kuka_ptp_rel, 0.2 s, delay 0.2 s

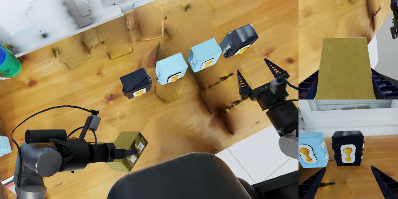R joints 0 -68 61 -80 102 59 82, 330 -440 76, 98 9 -17, 9 -100 0, 103. L joints -4 31 -15 -116 72 87 80, 196 55 92, -12 -71 -69, -26 -65 72, 89. Camera 167 -16 1016, 17 -6 -98, -31 -95 0

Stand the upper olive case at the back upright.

R: GRIP(103.4)
L: PTP_REL {A1 -3.80, A2 -0.59, A3 1.61, A4 5.04, A5 1.25, A6 3.97, A7 -16.10}
L: GRIP(67.6)
